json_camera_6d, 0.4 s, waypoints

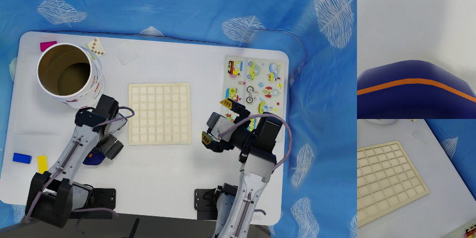R 104 1 1151, -63 -48 61, 49 -86 -17, 94. L -251 73 1321, -9 24 97, 77 63 -8, 85. Camera 1364, 0 -14 -99
{"right": {"position": [0.104, 0.001, 1.151], "rotation": [-0.602, -0.189, -0.776, 0.486, -0.857, -0.169], "gripper": 0.094}, "left": {"position": [-0.251, 0.073, 1.321], "rotation": [0.625, -0.741, 0.246, 0.775, 0.627, -0.082], "gripper": 0.085}}

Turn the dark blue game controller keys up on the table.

{"right": {"position": [0.109, 0.002, 1.158], "rotation": [-0.611, -0.219, -0.760, 0.502, -0.850, -0.159], "gripper": 0.094}, "left": {"position": [-0.255, 0.088, 1.338], "rotation": [0.609, -0.741, 0.283, 0.786, 0.612, -0.088], "gripper": 0.079}}
